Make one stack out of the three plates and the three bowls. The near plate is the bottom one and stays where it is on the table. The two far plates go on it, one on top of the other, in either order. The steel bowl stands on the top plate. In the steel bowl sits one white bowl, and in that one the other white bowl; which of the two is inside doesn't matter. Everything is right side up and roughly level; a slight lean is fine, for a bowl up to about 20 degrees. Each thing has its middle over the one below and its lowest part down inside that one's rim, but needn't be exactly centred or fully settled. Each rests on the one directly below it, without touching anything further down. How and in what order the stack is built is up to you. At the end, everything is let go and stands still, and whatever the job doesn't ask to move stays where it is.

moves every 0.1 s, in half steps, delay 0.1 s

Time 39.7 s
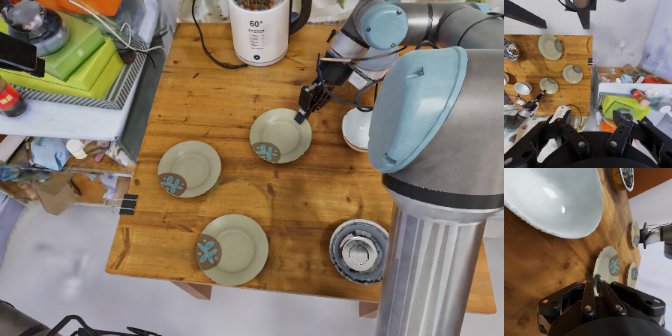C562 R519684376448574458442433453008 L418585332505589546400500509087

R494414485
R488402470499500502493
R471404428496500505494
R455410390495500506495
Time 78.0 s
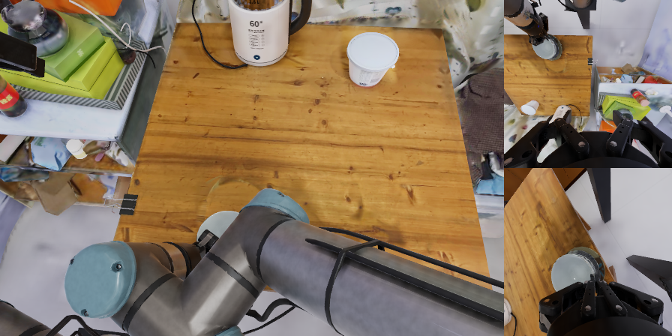C562 R471667286519595525444531423004 L418585332505589546400500509087

R497490497500500500540
R493470492500500500537
R492450488502500501523
R499414482502500501508
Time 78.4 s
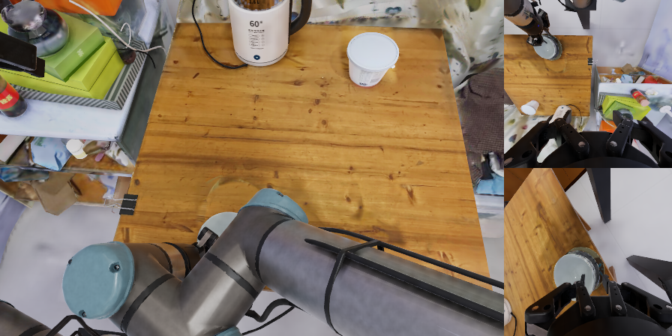C562 R471666285519595525444531423042 L418585332505589546400500509087

R508386478502500501506
R519370477
R527364476
R526384480
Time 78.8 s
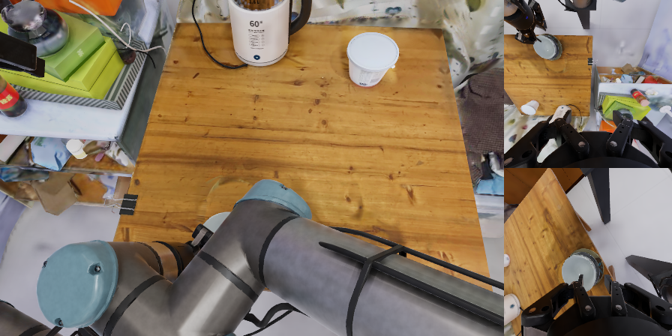C562 R471655283519595525444532423049 L418585332505589546400500509087

R521406484
R514438488
R508462493
R505478497
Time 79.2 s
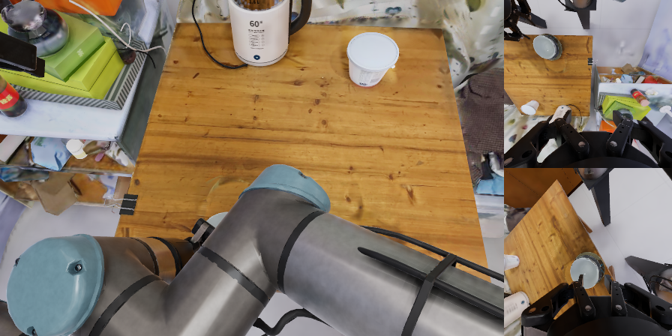C562 R474643281519595526444532423049 L418585332505589546400500509087

R501488498
R500492500
R500496500
hold
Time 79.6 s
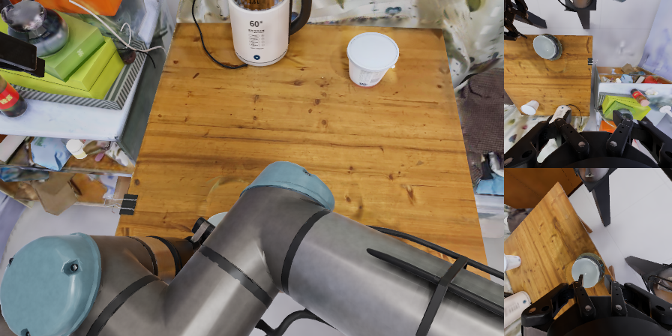C562 R475641280519595526444532423049 L418585332505589546400500509087

hold
hold
hold
hold
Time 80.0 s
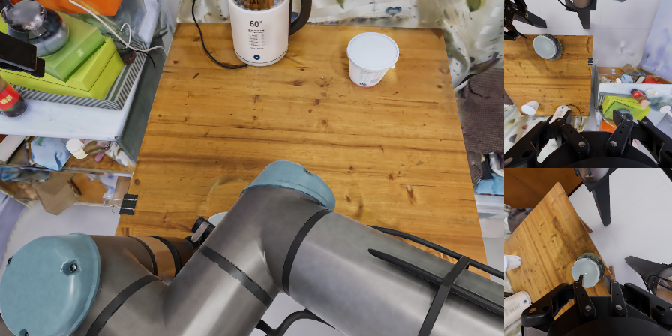C562 R475641280519595526444532423049 L418585332505589546400500509087

hold
hold
hold
hold
